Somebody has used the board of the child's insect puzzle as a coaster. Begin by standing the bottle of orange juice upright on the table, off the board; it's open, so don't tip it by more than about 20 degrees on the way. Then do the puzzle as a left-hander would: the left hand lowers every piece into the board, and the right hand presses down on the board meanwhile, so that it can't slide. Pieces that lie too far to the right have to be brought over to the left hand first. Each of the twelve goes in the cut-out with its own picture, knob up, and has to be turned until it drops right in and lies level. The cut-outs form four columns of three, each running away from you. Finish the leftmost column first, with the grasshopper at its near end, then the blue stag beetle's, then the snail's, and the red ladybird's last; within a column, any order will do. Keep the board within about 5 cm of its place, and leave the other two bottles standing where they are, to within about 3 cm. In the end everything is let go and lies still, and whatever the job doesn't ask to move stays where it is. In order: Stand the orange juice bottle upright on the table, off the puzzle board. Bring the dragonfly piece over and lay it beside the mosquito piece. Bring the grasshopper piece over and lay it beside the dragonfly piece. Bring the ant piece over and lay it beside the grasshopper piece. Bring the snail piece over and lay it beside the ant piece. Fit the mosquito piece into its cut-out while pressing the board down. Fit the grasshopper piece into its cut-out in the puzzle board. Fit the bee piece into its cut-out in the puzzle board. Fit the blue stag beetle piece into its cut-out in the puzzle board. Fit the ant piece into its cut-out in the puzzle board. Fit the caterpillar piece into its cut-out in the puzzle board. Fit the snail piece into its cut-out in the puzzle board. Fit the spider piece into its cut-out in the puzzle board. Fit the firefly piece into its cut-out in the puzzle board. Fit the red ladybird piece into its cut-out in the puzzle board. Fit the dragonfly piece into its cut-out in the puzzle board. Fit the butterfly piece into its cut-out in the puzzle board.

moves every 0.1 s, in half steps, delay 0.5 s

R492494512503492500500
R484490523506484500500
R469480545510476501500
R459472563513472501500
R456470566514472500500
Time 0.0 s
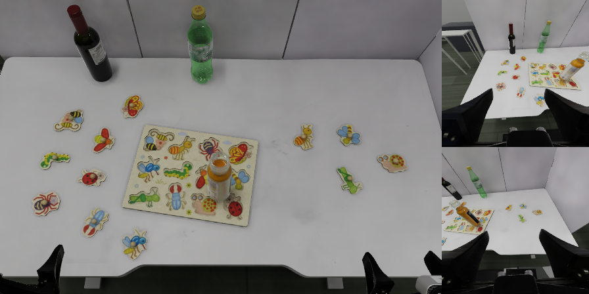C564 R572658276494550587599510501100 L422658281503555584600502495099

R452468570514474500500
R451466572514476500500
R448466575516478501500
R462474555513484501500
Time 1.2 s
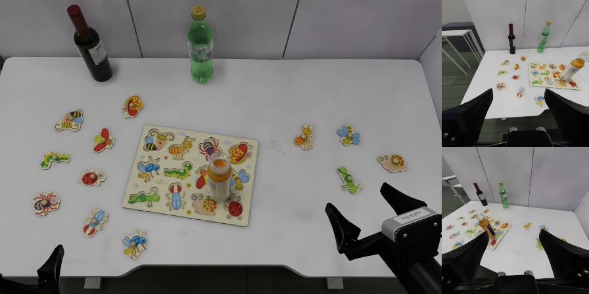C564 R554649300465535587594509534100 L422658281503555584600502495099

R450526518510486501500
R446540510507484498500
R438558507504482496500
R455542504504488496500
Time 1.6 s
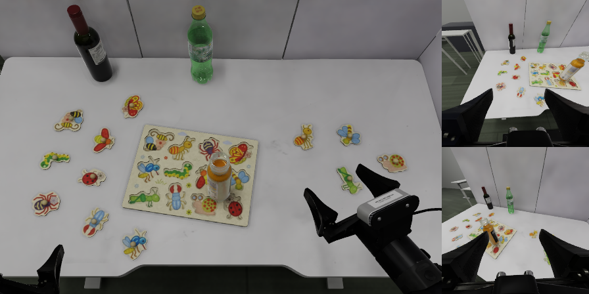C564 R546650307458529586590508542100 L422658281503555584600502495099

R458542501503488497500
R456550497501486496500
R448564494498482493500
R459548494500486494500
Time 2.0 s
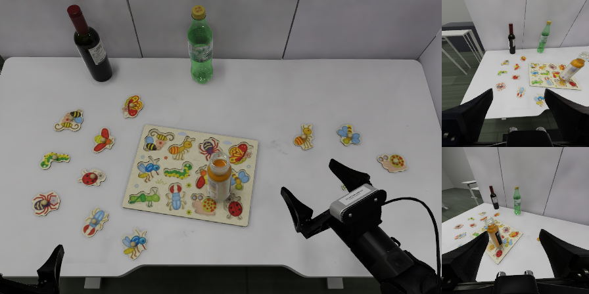C564 R537657310450527582586506550100 L422658281503555584600502495099

R459546494501486496500
R459548494500486494500
R459546494500486497500
R462544494498488496500
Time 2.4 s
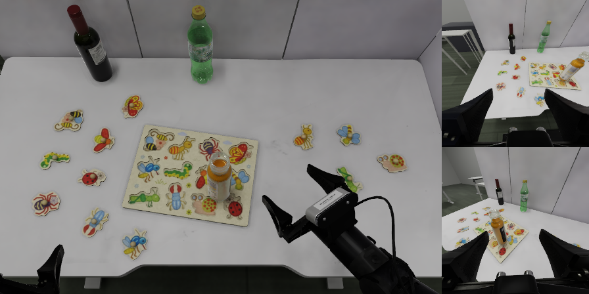C564 R529666310445529578582504556100 L422658281503555584600502495099

R469532495500490497500
R474526498501492499500
R480520500501494499500
R483514500
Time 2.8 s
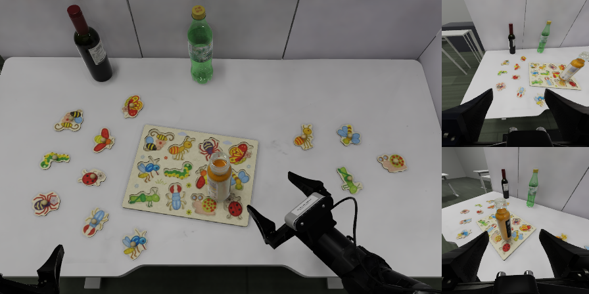C564 R523675309441533573578502562100 L422658281503555584600502495099

R483512500
R482510502
R483510503503496500500
R485508505
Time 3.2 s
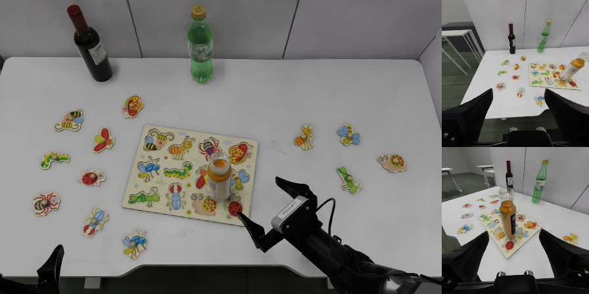C564 R518681309438536570575501566100 L422658281503555584600502495099

R489502506
R490498504
R493494504
R493494504
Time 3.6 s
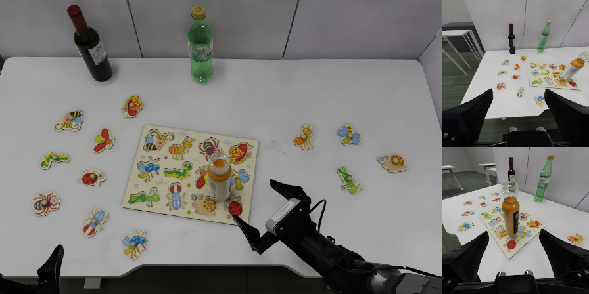C564 R516685309437537569574501567100 L422658281503555584600502495099

R494494503
R494494503
R494496503
R497498503
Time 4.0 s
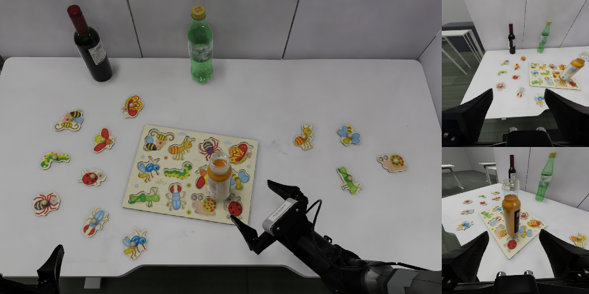C564 R515686309437537568574501568100 L422658281503555584600502495099

hold
hold
hold
R489506512
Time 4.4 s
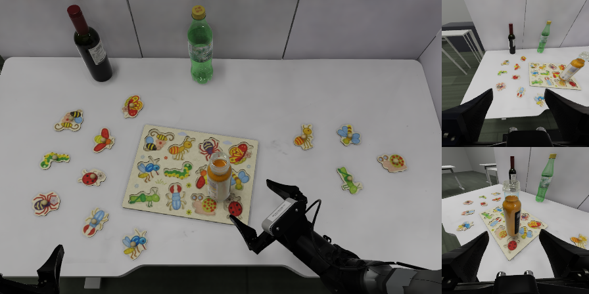C564 R515686309437536568573501568100 L422658281503555584600502495099

R475512523500498500500
R459516541
R446518551
R460514539
R461510541
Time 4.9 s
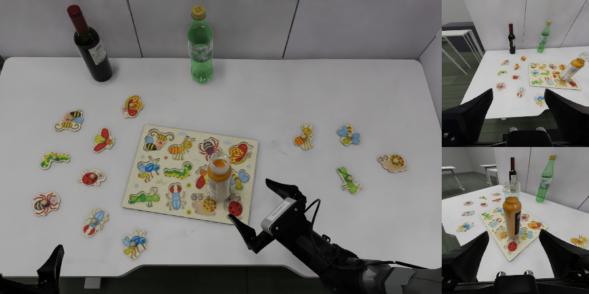C564 R514686309436536568573501568100 L422658281503555584600502495099

R456508546
R459506543
R470510532
R486510514499498499460
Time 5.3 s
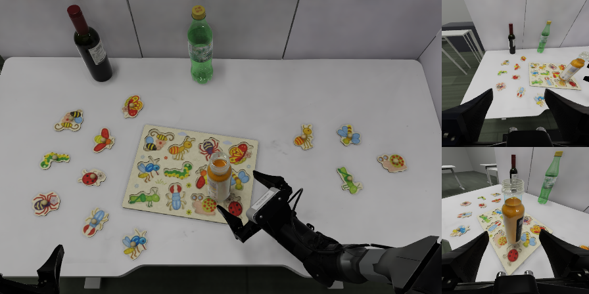C564 R508688316436536568573500569100 L422658281503555584600502495099

R496510504497498497460
R501508499499500499460
R503504500499500499460
R503504500499500499460
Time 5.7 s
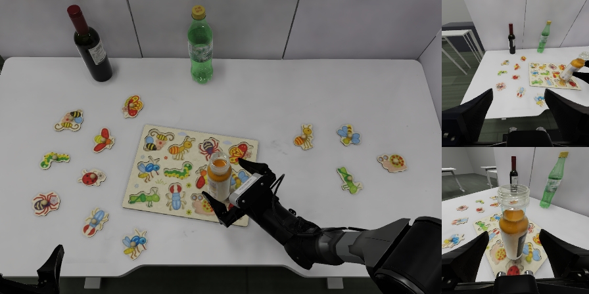C564 R500689323435534568573500569100 L422658281503555584600502495099

R503504500499500499460
R503504500499500499460
R503502500499500499460
hold
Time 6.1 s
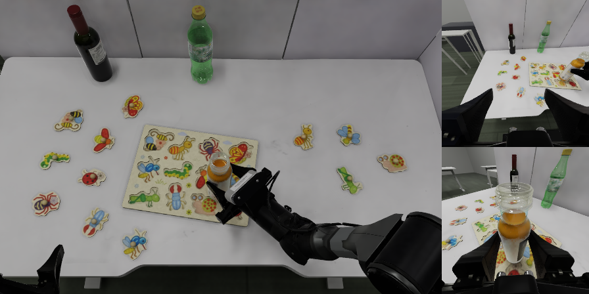C564 R499690324435534568573500569054 L422658281503555584600502495099

hold
R503496500
R503490500
R503474500
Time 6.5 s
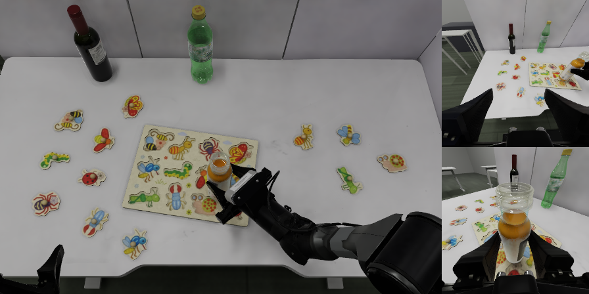C564 R499690324435534568572500569053 L422658281503555584600502495099

R500460500
R506448520501506501490
R510438542506510506490
R516438570509516508490
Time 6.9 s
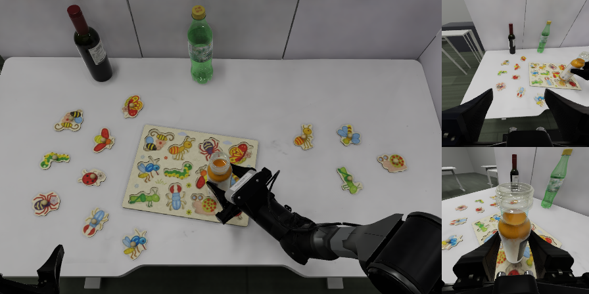C564 R499690324435535568572500569053 L422658281503555584600502495099

R521440589513520510490
R515444575514516511490
R515452575514516508490
R518460580512516508490
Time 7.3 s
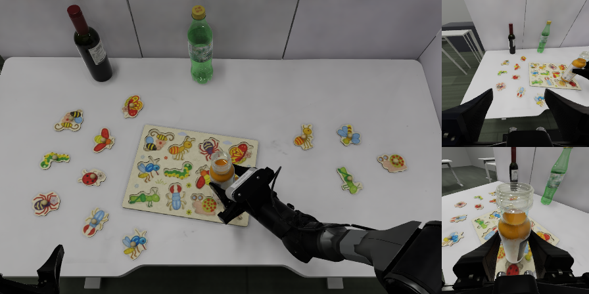C564 R501689324438542566573501568053 L422658281503555584600502495099

R515462572512514508490
R517458577513514510490
R519456582514514508490
R513456570514512508490
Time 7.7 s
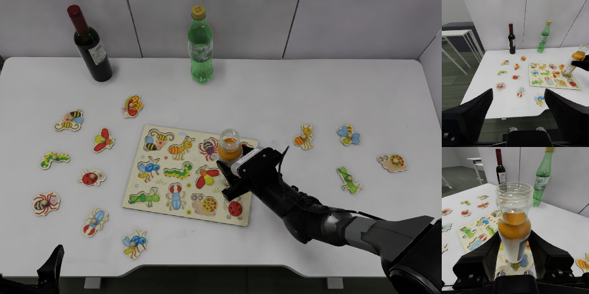C564 R505686335444541572579501561053 L422658281503555584600502495099

R515456575514512508490
R516456582513514507490
R515456572513512507490
R517454577514512505490
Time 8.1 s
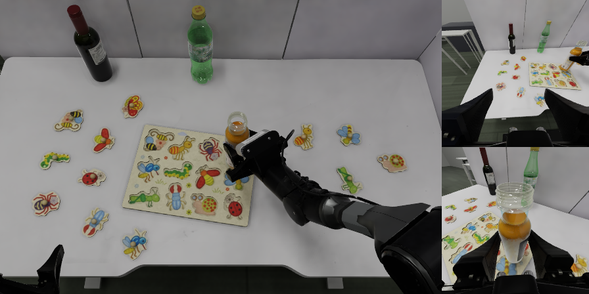C564 R510686346451542576584501554053 L422658281503555584600502495099

R519452582516512507490
R515452572516510507490
R519452576516512507490
R519452582514512505490
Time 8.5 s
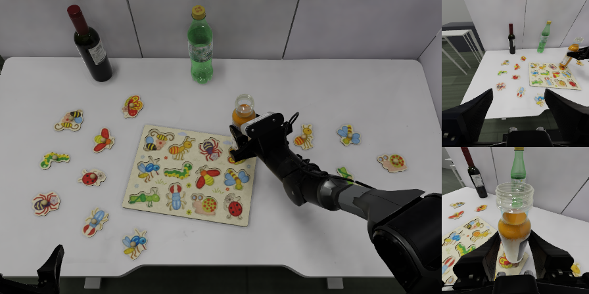C564 R514687356456542580588501548053 L422658281503555584600502495099

R515452572514510505490
R519456573516510507490
R517460572516510507490
R514460566516508507490
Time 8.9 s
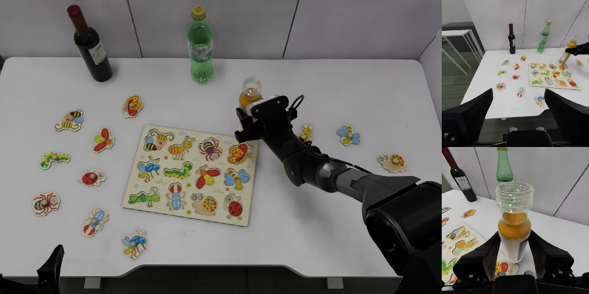C564 R518687367462542582591501542053 L422658281503555584600502495099

R510468554514506505490
R502472541516504504490
R498474534517504505490
R495472526517502505490
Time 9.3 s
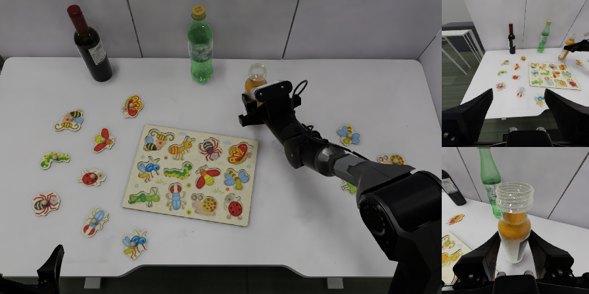C564 R522688377467542584593501537053 L422658281503555584600502495099

R496474518514502505490
R495480514513500504490
R496486513511500505490
R496488510510500504490
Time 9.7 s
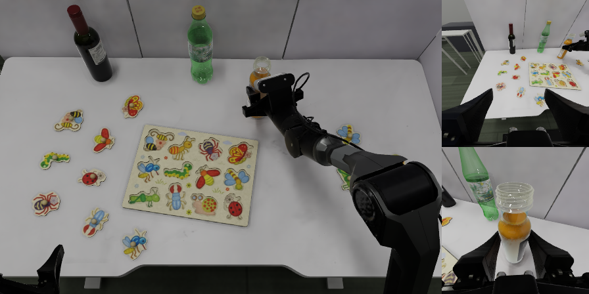C564 R524691383469542585594501533053 L422658281503555584600502495099

R496492507509500503490
R496496507507500501490
R496496504507500501490
R496494504
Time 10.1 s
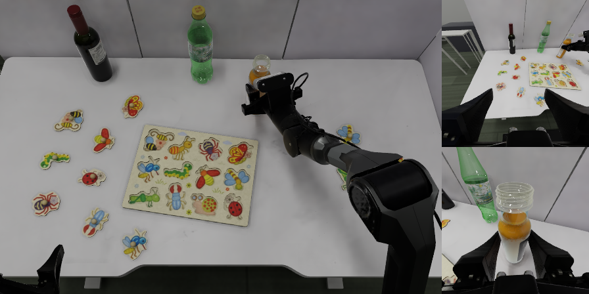C564 R524691385470539587594500533053 L422658281503555584600502495099

R497494503
R497494503
R497494503
R497494503
